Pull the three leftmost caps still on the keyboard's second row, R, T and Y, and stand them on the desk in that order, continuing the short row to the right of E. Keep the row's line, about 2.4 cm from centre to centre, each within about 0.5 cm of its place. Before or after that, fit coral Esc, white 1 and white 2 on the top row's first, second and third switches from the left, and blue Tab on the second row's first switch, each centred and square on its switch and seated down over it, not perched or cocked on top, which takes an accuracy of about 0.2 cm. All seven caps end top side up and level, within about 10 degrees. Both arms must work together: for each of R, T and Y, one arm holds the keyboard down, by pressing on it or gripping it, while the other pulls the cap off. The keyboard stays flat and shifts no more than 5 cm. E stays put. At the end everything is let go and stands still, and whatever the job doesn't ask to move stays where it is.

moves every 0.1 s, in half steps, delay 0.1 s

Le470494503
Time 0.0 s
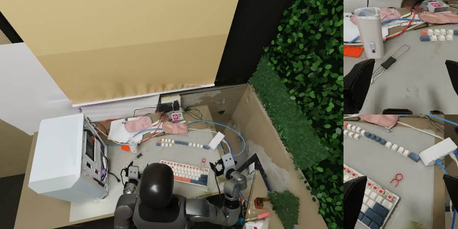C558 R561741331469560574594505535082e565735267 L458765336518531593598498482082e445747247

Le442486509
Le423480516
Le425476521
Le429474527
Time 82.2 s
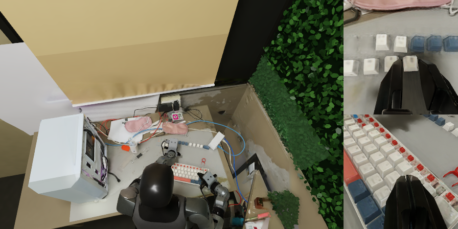C558 R540779324439543567573497569000e547746254 L507786370514566574598499482018e467747306

R504514490492502500500
R504514492492502500500
R502514490492502500500 L502496502502500500500
R502514490492502500500 L502494504504500500500
R502514492492502500500 L502486510510500498500
R502516490492502500500 L503480514514500497500
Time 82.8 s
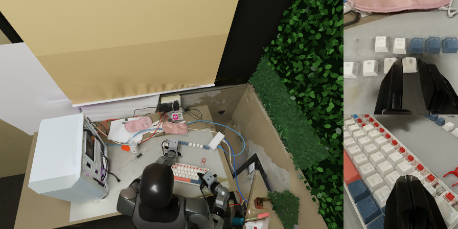C558 R540779324439543567573497569000e547746254 L507785371514564575598500481018e467747306

R502514490492502500500 L503476518518500495500
R502514492492502500500 L501474518520498497500
R502514492492502500500 L499484512514498497500
R502514490492502500500 L496492504506498500500
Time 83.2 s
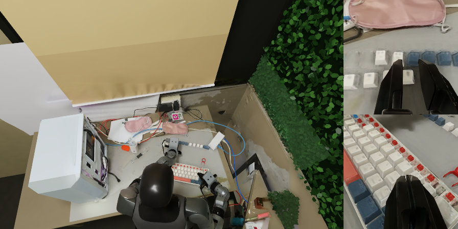C558 R540779324439543567573497569000e547746254 L508781374516556582598500481018e467747306

R502514490492502500500 L496500500
R502514490492502500500 L496502500
R502516490492502500500 L496504500
R502516490492502500500 L496502500
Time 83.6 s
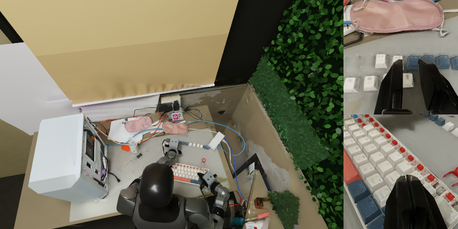C558 R540779324439543567573497569000e547746254 L508781374515556582598500481018e466747307

R502514490492502500500 L496502500
R502514492492502500500 L496502500
R502514492492502500500
R502514490492502500500
R502514492492502500500
R502514492492502500500
R504514490492502500500
R502514490492502500500 Le481488519
R502514492492502500500 Le468472542
R502514492492502500500 L506504496e466456554
R502514490492502500500 L507514488e480446551
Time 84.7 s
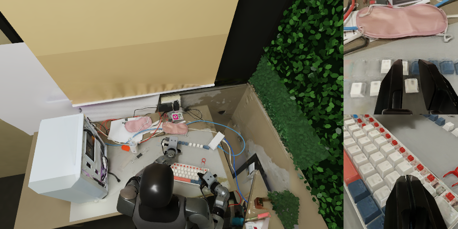C558 R540779324439543567573497569000e547746254 L509779374517554582598500480018e464744311

R502514490492502500500 L492516492e486458539
R502514492492502500500 L472510507498492504500
R502516490492502500500 L463500520502488504500
R502514490492502500500 L467490526506490504500
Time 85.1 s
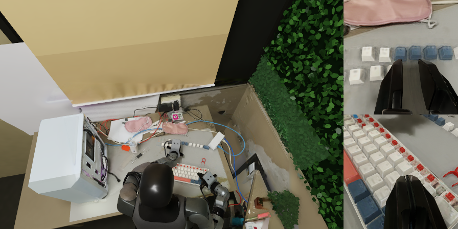C558 R540779324439543567573497569000e547746254 L510782372519557580598498478018e463740315

R502514492492502500500 L477490519504492504500
R502514492492502500500 L488496509
R504514490492502500500 L494500502
R502514490492502500500
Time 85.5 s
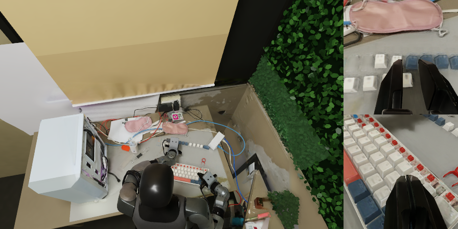C558 R540779324439543567573497569000e547746254 L508781374516556582598500481018e462738316

R502514492492502500500
R502514492492502500500
R502514490492502500500
R502514492492502500500
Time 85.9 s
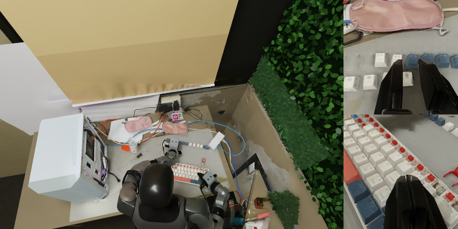C558 R540779324439543567573497569000e547746254 L508780373515556582598500481018e460738317

R502514490492502500500
R502516490492502500500
R502514492492502500500 L499480478498502500500
R502514492492502500500 L498458456496504500500
R502514492492502500500 L512448407492508500500
R502514490492502498500 L534448368488512499500
R502514490492502500500 L541470348486512499500
